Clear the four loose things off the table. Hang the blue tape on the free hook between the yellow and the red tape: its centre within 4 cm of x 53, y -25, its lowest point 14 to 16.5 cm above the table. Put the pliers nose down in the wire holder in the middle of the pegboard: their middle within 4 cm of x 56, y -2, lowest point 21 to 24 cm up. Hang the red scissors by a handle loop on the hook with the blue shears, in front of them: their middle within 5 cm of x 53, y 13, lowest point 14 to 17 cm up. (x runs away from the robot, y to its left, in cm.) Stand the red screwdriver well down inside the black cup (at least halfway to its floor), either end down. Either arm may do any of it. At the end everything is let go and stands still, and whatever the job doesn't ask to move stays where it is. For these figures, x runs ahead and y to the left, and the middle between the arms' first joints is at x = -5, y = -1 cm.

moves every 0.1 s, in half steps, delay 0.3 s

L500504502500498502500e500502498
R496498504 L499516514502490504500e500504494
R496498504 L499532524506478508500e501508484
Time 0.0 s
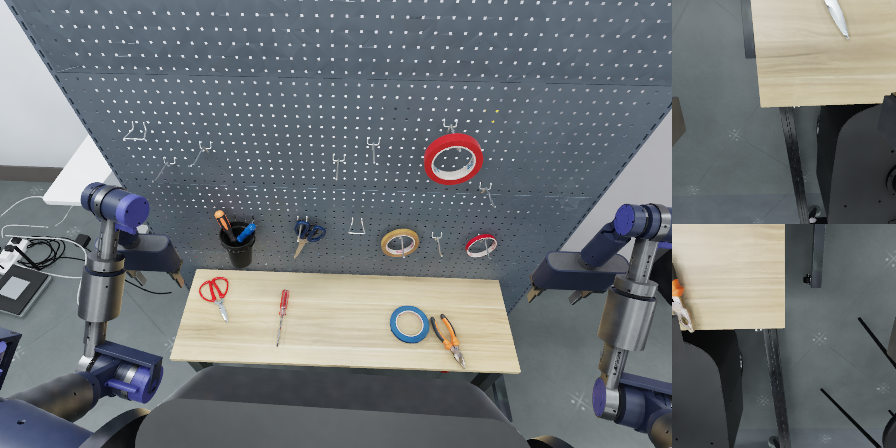C551 R630706360502600504600499494090e634691300 L393707373501600501600499494090e383693316

L500548532509470514500e501510476
L498562538513466515500e500512468
L494574542517462517500e500514462
L490580543519462521500e502516458
L490582543525464523500e503516454
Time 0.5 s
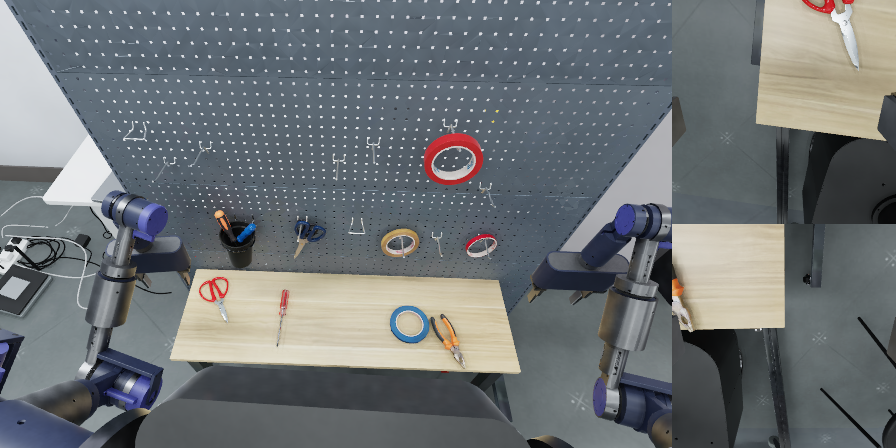C551 R630705360502600504600499494090e634691300 L393715378494600506599505514090e383695311

L494582540529468522500e501514450
L498578538533476522500e501514448
L504570536535482520500e501512448
L516566527535488514500e501510450
L525558523533494510500e501508452
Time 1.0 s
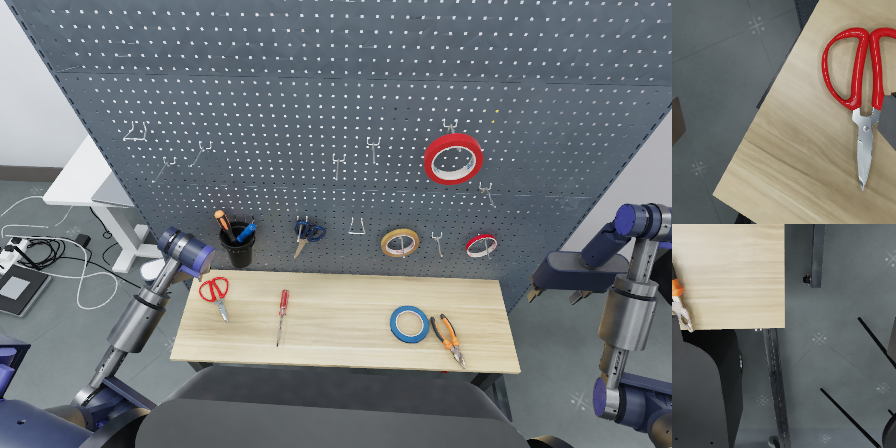C551 R630705360502600504600499494090e634691300 L392737389471593523585515550090e384699299

L533550516531500508500e504506458
L537542512526504504500e502504462
L536534506520506503500e502504468
L530524502514506501500e501502478
L518514501508506502500e499500488
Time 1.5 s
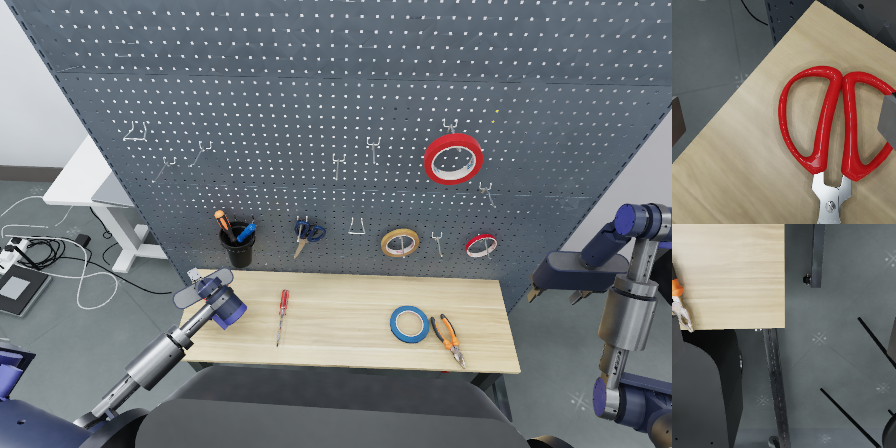C551 R630705360502600504600499494090e634691300 L398753395459578547579505561090e384701286

L506504504e498500496
L500498504
L498496504
L498498504
L500498504
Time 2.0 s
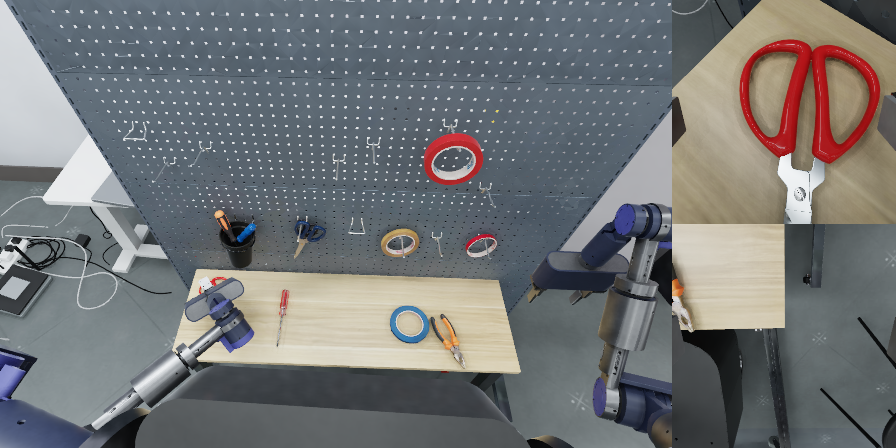C551 R630705360502600504600499494090e634691300 L404759395460574555581500559090e385702281

L500496504
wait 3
L496504506500500500486
L495506510500500500486
L495506510
L494506508
L494506506
L494504506
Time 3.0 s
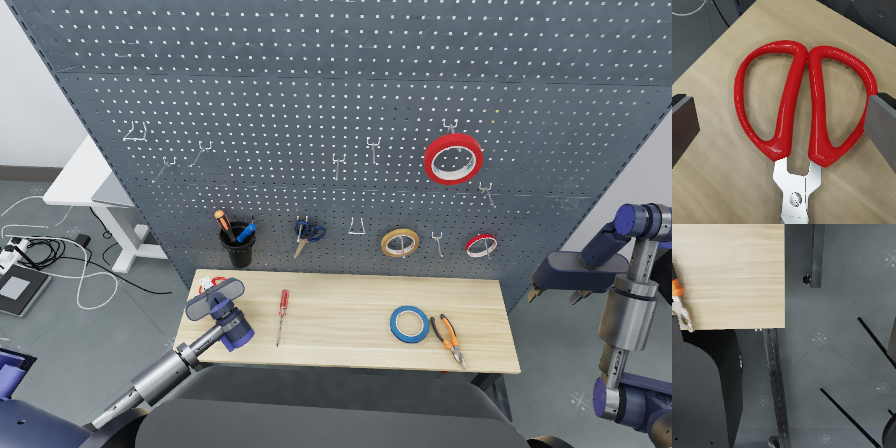C551 R630705360502600504600499494090e634691300 L404759396460574555581500558077e385702282

L496504506
L496504506
L496504506
L496502506500498500500
L498502504
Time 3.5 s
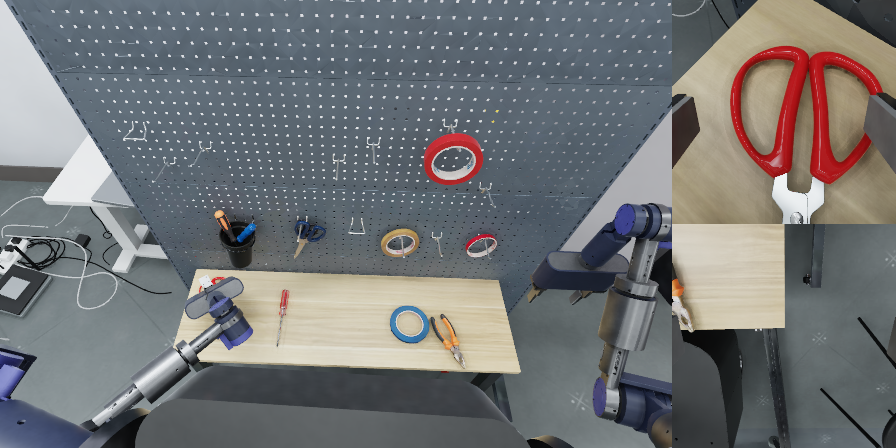C551 R630705360502600504600499494090e634691300 L403761398460574555581500558077e384701283

L498502502
L498502502
L498502504
L498502504
L498504504
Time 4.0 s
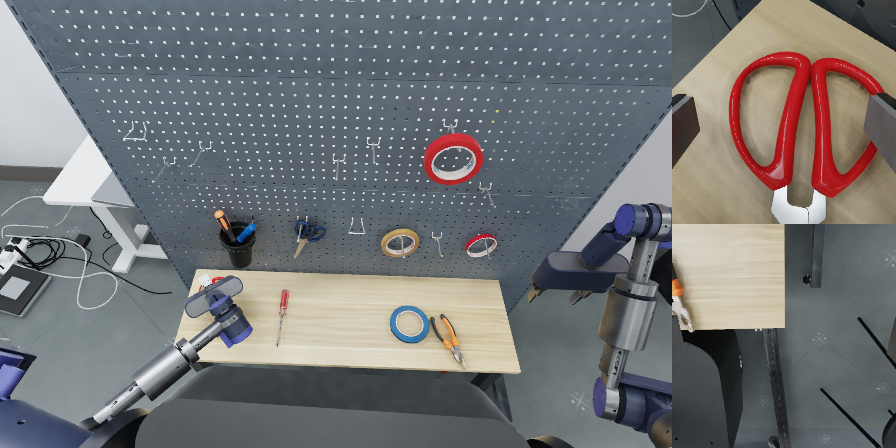C551 R630705360502600504600499494090e634691300 L402762399460573555581500559077e384701284

L498504504
L498502502
L498502502
L498502504
L498502504
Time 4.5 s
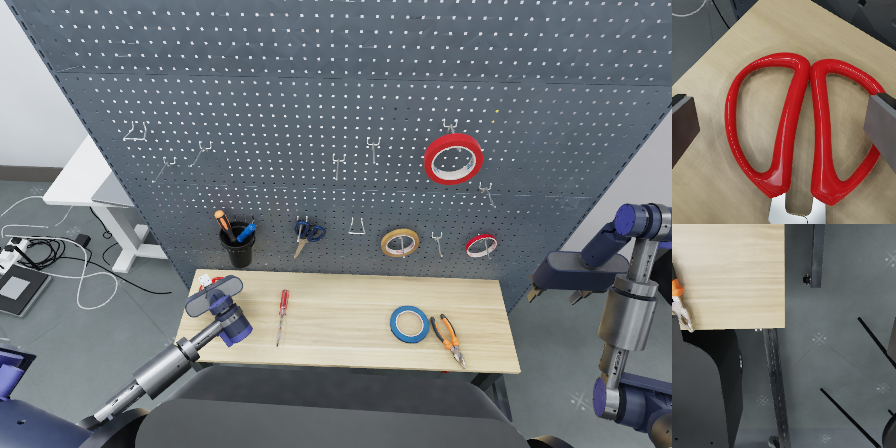C551 R630705360502600504600499494090e634691300 L401762400460574555581500559077e384701285

L496502504
hold
hold
hold
hold
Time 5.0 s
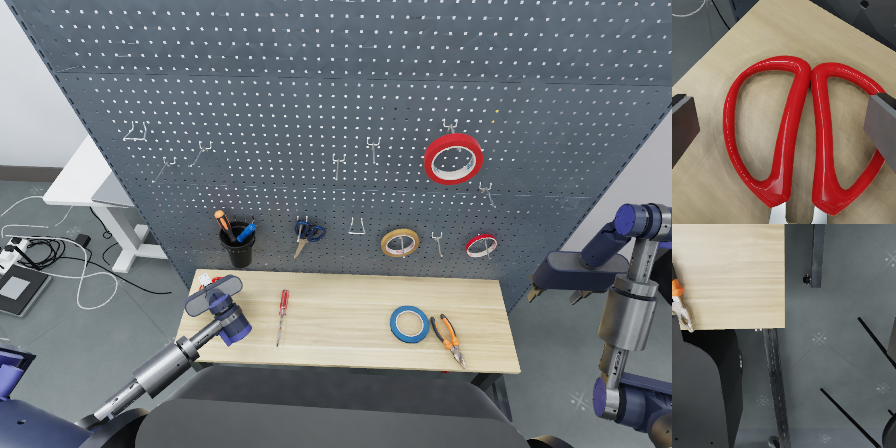C551 R630705360502600504600499494090e634691300 L401763401460574555581500559077e384701285

L496506504
L492510506500498498500
L490510509
L490510509
L494506504500498500460
L498502502500498502460
L500500502500500500460
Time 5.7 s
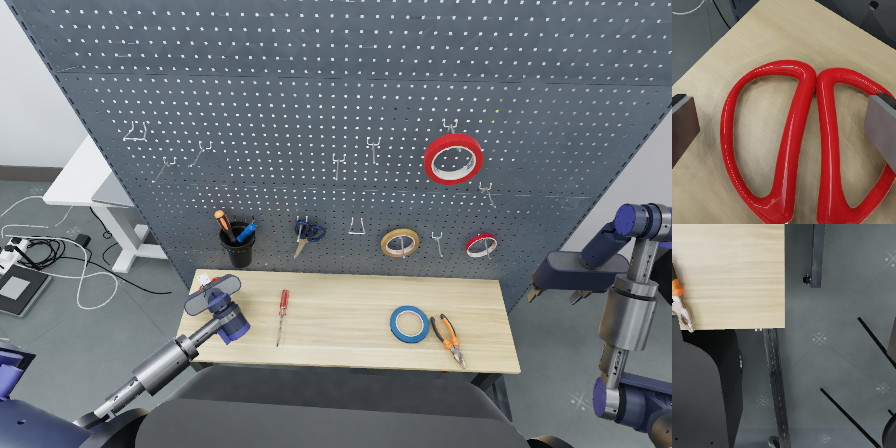C551 R630705360502600504600499494090e634691300 L399765402460574554580500560077e384701286

L500500500500500500460
L500500500500500500460
L505474490502502502490
L509448479506504504490
L518434469515510509490
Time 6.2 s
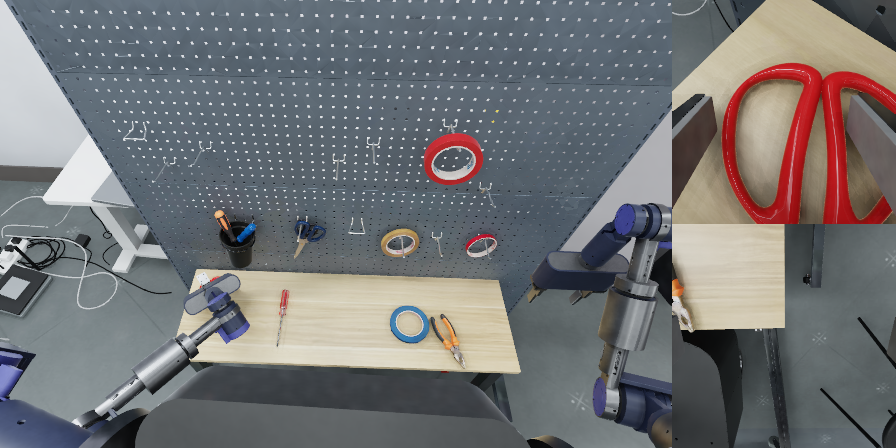C551 R630705360502600504600499494090e634691300 L398766403459574554580500560060e383701286

L526430462519514513490
L530450464523518517490
L530466470525520519490
L530472470525520519490
L531472474527520518490
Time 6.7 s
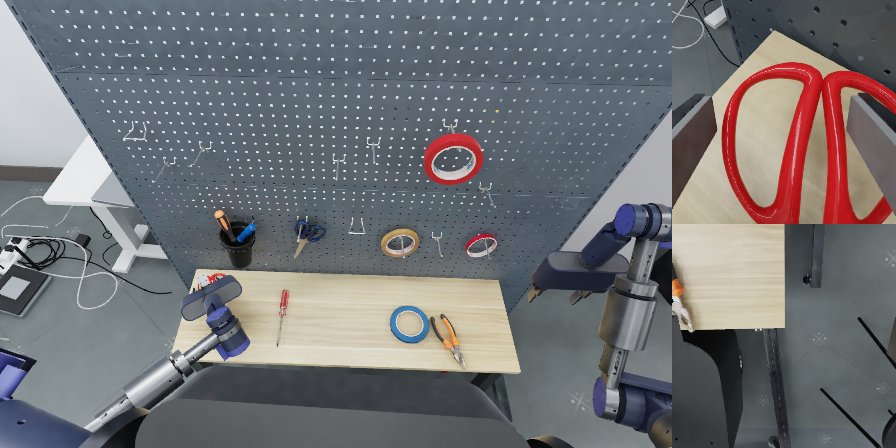C551 R630705360502600504600499494090e634691300 L403751397459563566585499553060e380701278

L533472474525520519490
L532470472525520519490
L535470474527520518490
L535470476527520520490
L539468480525520521490
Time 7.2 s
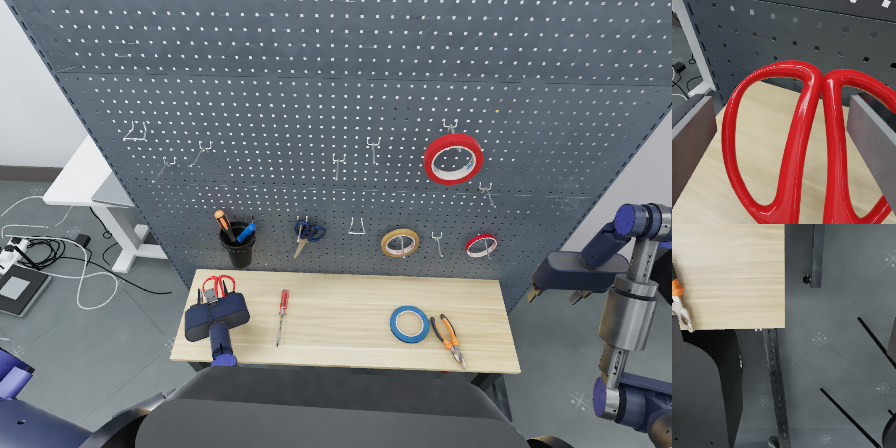C551 R630705360502600504600499494090e634691300 L412742390465537586593503537060e372699269

L543466481525520519490
L547462485527520518490
L549460487527520518490
L554458491527520518490
L556458493527518518490
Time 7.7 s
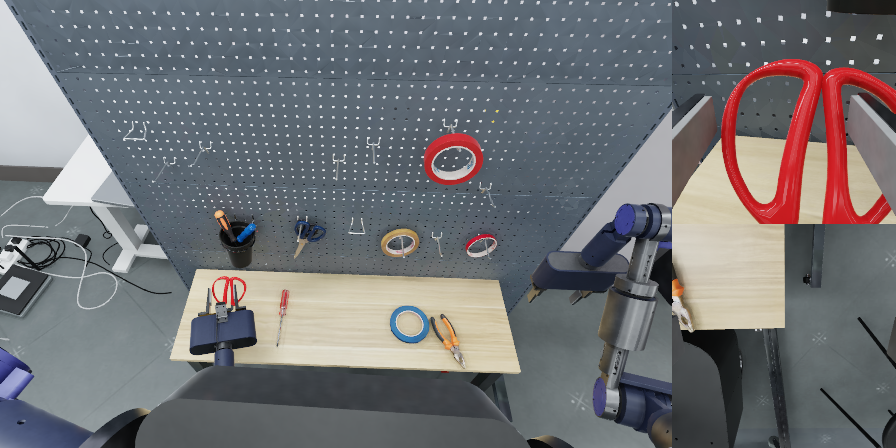C551 R630705360502600504600499494090e634691300 L422734384477511597597511522060e367698269

L560454496527518518490
L564452498527520518490
L568450502527520518490
L572450504527520518490
L577446508527520516490
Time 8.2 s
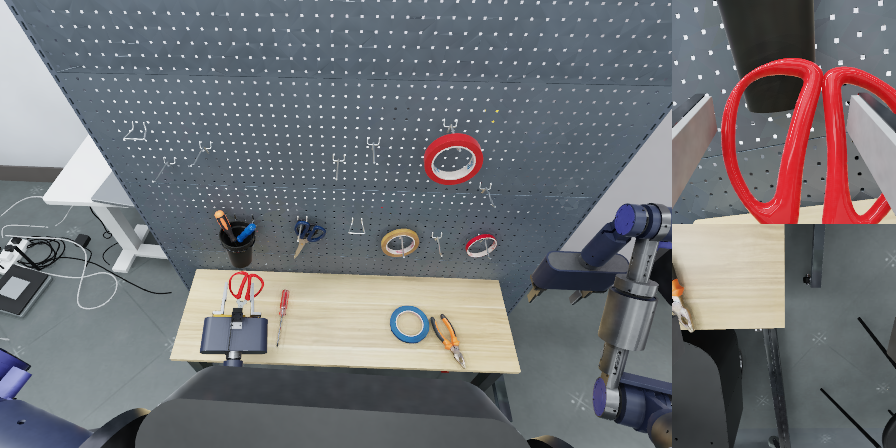C551 R630705360502600504600499494090e634691300 L438721382497481598596526508061e368698277

L579444511527520516490
L581444511527520518490
L581444511527520518490
L579446511527518516490
L577448512527518516490
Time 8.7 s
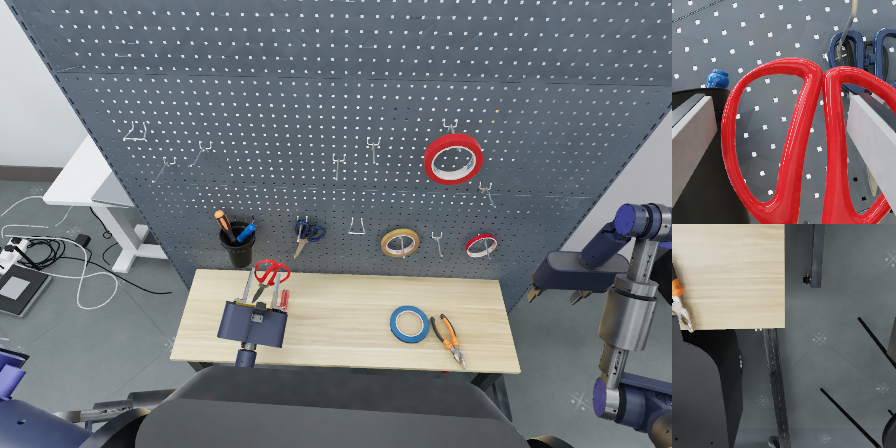C551 R630705360502600504600499494090e634691300 L459707383521458588591541498061e371697291

L559458509519514513490
L538470506513508509490
L520486503508504506490
L504496502
hold
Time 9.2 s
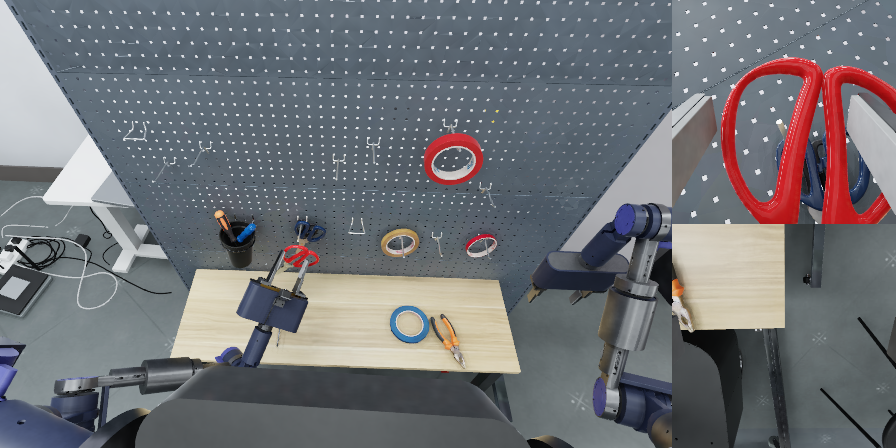C551 R630705360502600504600499494090e634691300 L477695386540445573584554495061e374694305

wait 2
L499502510
L497506520
L495508524500500498490
L495508524
L497506524
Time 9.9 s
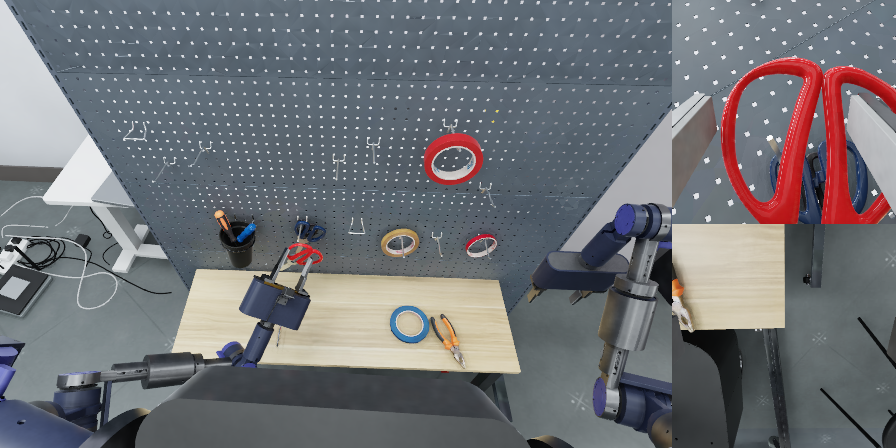C551 R630705360502600504600499494090e634691300 L479694386542444571583556495061e375694307

L499506524
L501506524
L501506524
L499508522
L499508520
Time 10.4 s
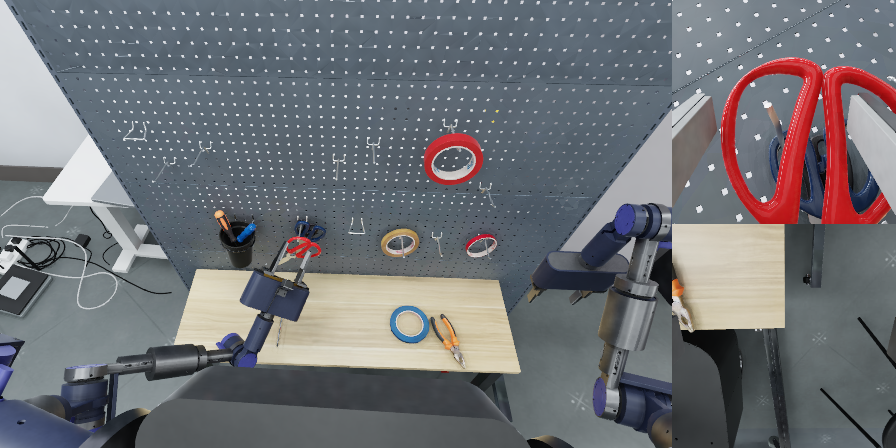C551 R630705360502600504600499494090e634691300 L478696393542444571583556495061e378693310

L499508518
L499510516
L497510516
L497510516
L498506508500500500515
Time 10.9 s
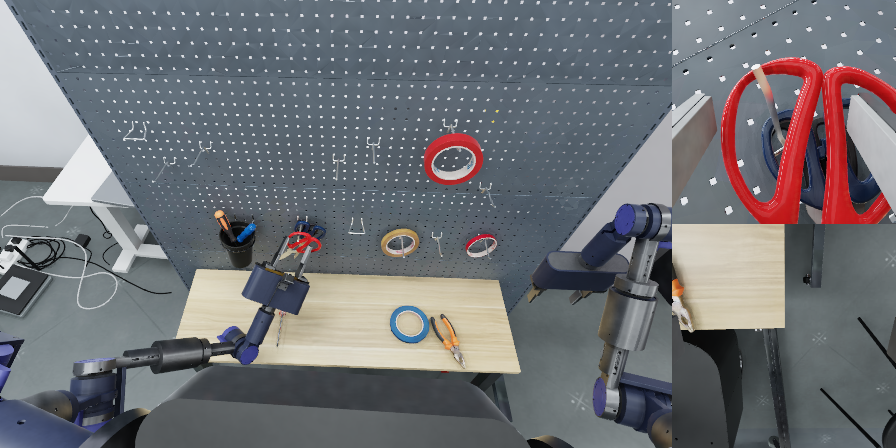C551 R630705360502600504600499494090e634691300 L477699400542444571583556495061e381692313

L500500502500500500515
L500500500500500500509
hold
hold
hold
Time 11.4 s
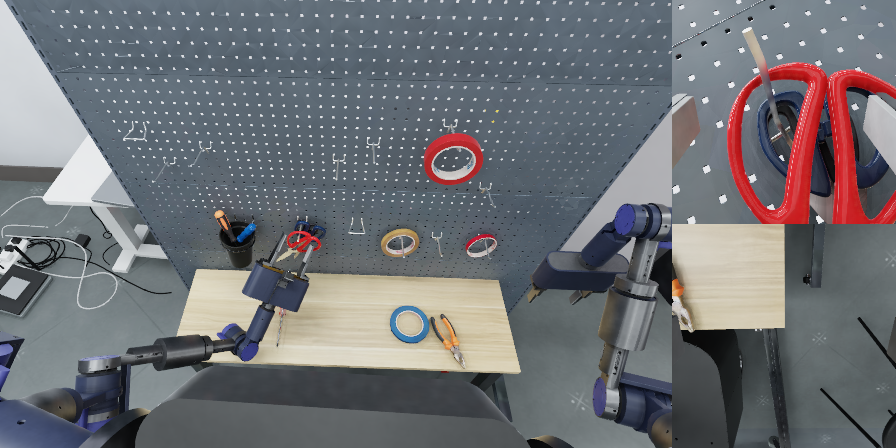C551 R630705360502600504600499494090e634691300 L477701402542444571583556495076e383692314

L499498488498500498500
L499498478
L497500482
L497498488486496497500
L497496490474492494500
L495498488469490490500
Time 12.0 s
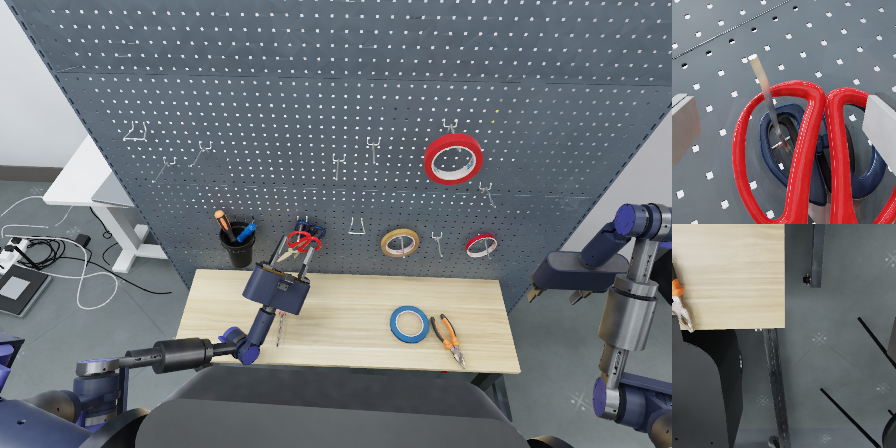C551 R630705360502600504600499494090e634691300 L477700399541443572584554495076e382693312

L493498488467490490500
L495496486465490488500
L495498488465490488500
L495498488467492488500
L497496486467492488500
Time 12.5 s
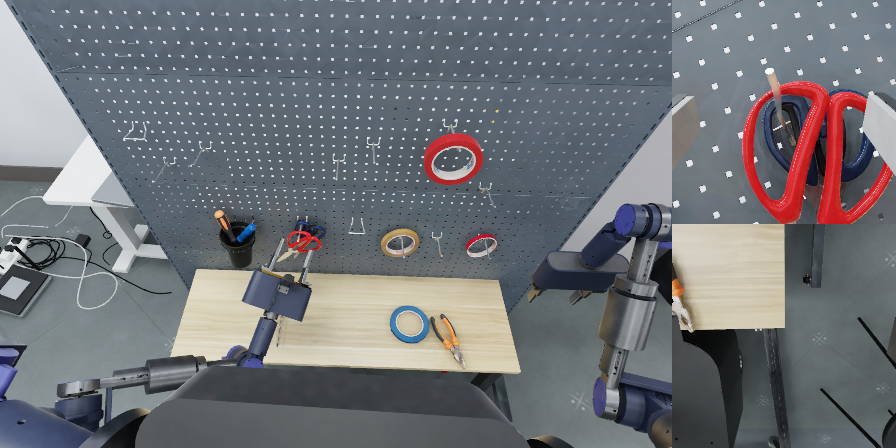C551 R630705360502600504600499494090e634691300 L476698396531461587588546489076e376695302

L497496488465490490500
L495498488465490490500
L495498486467490488500
L497496486467490488500
L497496486465490488500
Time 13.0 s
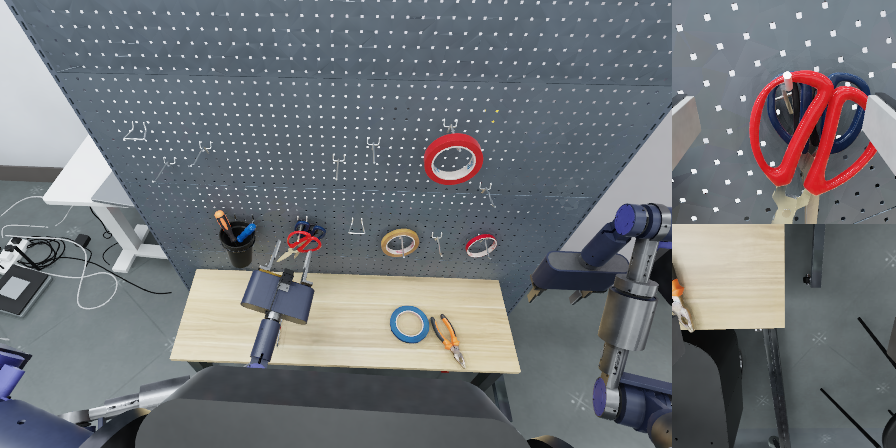C551 R630705360502600504600499494090e634691300 L475697394520488597593534485076e378699288

L497496486465490488500
L499496486467490486500
L499496488467490486500
L497496488465490488500
L499494486465490488500
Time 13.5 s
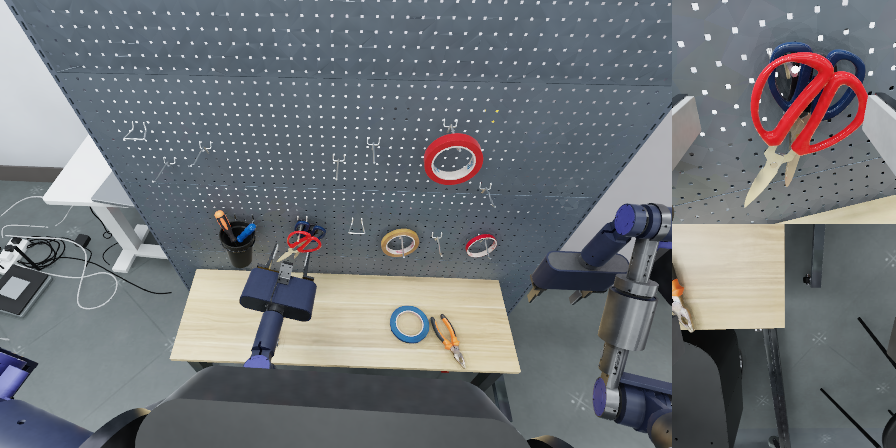C551 R630705360502600504600499494090e634691300 L474696390512518598597519485076e389702276

L499492486467490488500e560496525
L499494486467490488500e553494543
L501492490473492492500
L502492494482494493500
L500496498492498494500e508496530
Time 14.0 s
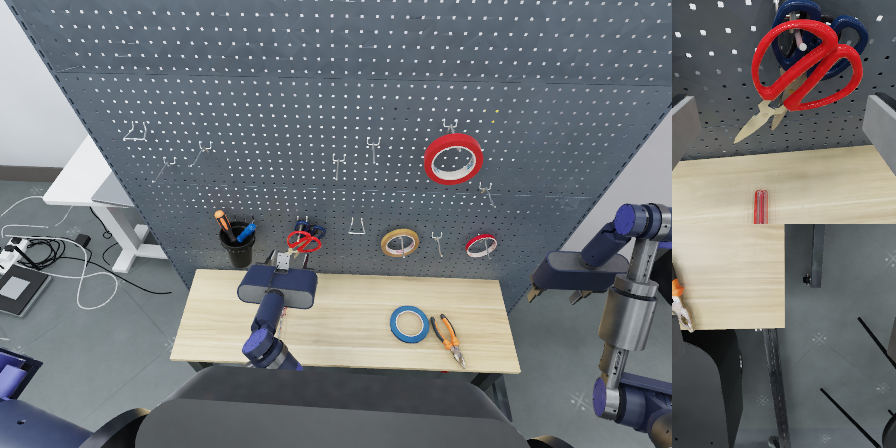C551 R630705360502600504600499494090e634691300 L473695386506545589599505490076e405702274

Le489500525
hold
hold
hold
hold
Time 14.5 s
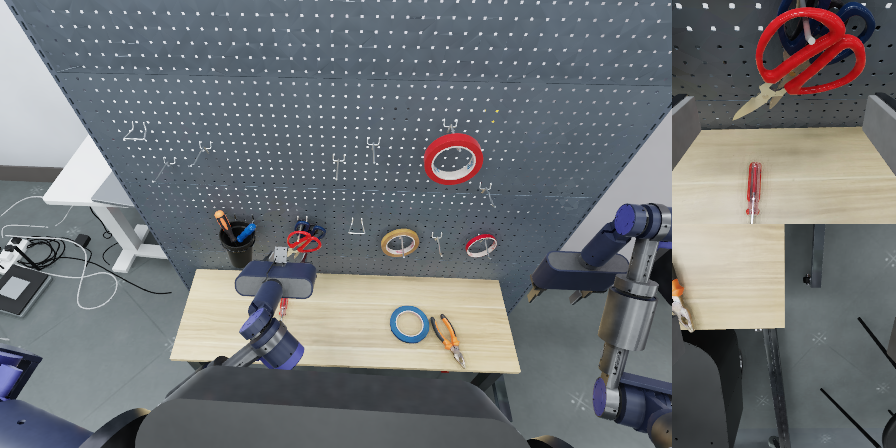C551 R630705360502600504600499494090e634691300 L473695385505557582600499494076e411701281

hold
L498516504496500502500e504498506
L495558518484500507500e505498516
L486610531471500512500e504496530
L474648534459500512500e500496540
L464668528450498509500e499494544
L457668517448496503500e499494544
L460654500448496499500e500492542
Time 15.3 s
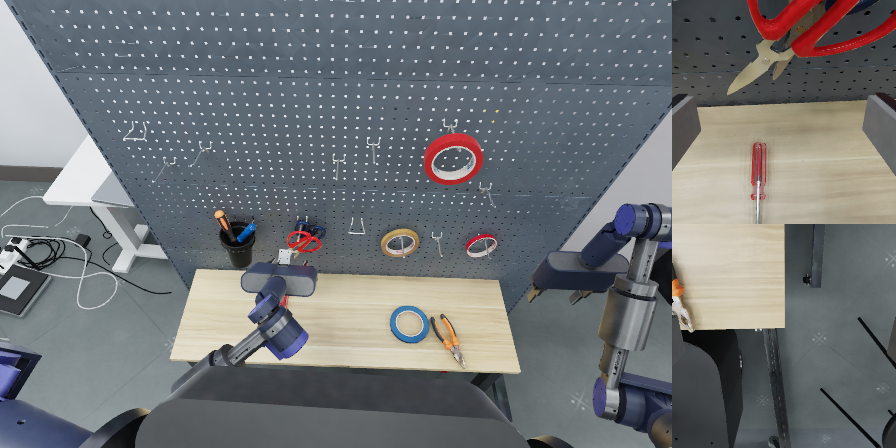C551 R630705360502600504600499494090e634691300 L471712389502570571600504493076e412700285

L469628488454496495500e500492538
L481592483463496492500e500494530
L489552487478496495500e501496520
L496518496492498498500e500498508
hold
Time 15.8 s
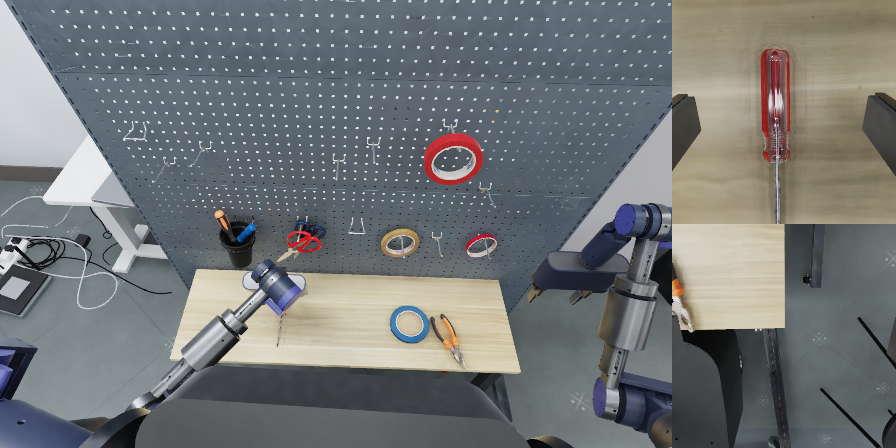C551 R630705360502600504600499494090e634691300 L463750390500594535600502493076e412699295

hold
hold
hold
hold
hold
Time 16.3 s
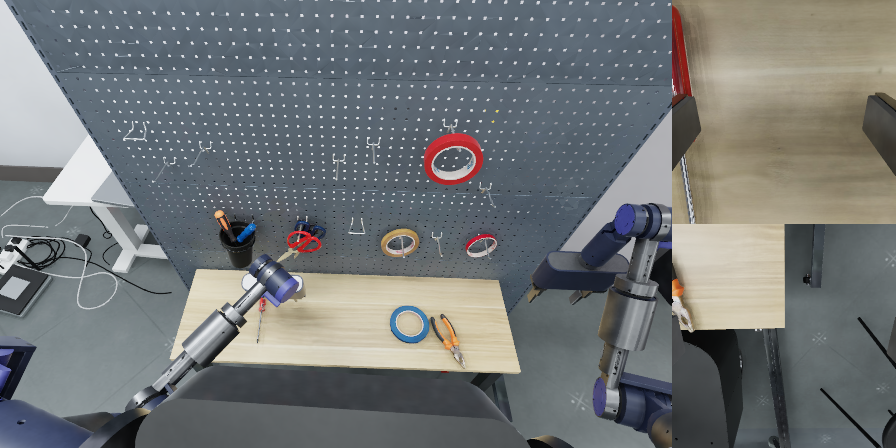C551 R630705360502600504600499494090e634691300 L461757389502597526600499495076e412698298

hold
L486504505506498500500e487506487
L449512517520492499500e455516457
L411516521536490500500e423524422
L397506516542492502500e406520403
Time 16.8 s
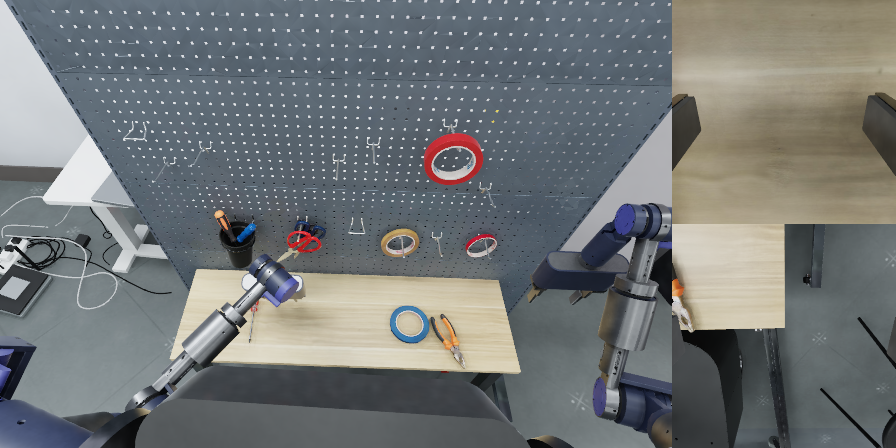C551 R630705360502600504600499494090e634691300 L461757389502596526600499495076e410699296

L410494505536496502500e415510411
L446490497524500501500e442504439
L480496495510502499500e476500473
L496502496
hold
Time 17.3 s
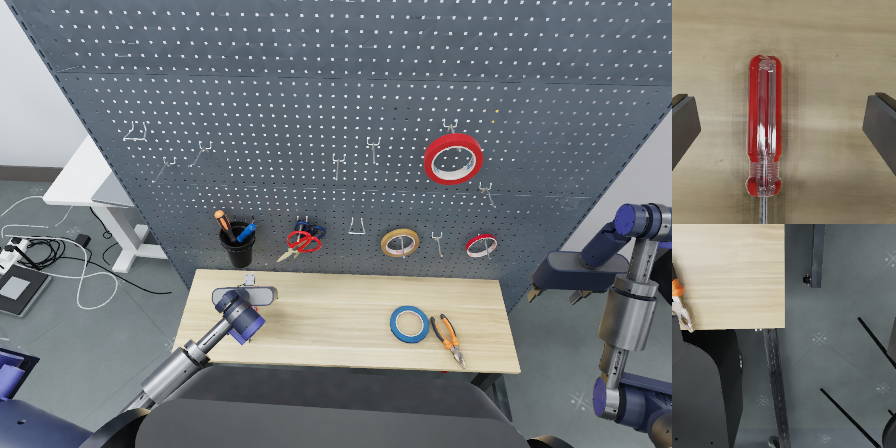C551 R630705360502600504600499494090e634691300 L440757394500584555600499502076e393702279

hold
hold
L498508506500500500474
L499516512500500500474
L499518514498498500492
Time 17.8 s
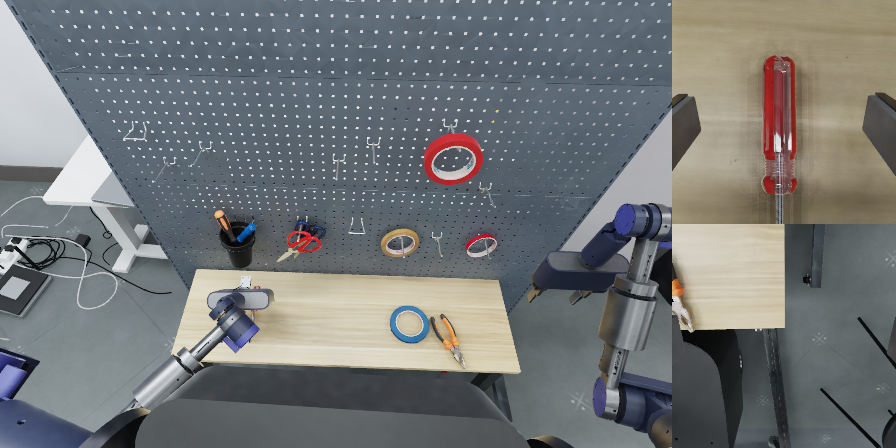C551 R630705360502600504600499494090e634691300 L439757393500582557600499501076e390702276

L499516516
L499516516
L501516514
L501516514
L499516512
